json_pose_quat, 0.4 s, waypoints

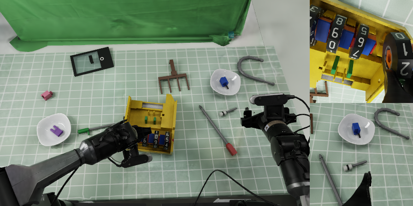R 289 -335 212, 71 -14 -69, 1 -98 21, 77. L 229 80 127, 29 2 -96, -23 97 -4, 16. Camera -1 -1 860, 44 0 -90, 0 -100 0
{"right": {"position": [0.289, -0.335, 0.212], "rotation": [0.095, 0.917, 0.045, 0.385], "gripper": 0.077}, "left": {"position": [0.229, 0.080, 0.127], "rotation": [0.144, -0.117, 0.983, -0.006], "gripper": 0.016}}

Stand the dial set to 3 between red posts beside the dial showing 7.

{"right": {"position": [0.271, -0.329, 0.206], "rotation": [0.053, 0.935, -0.004, 0.352]}, "left": {"position": [0.241, 0.081, 0.122], "rotation": [0.196, -0.041, 0.980, -0.003], "gripper": 0.000}}
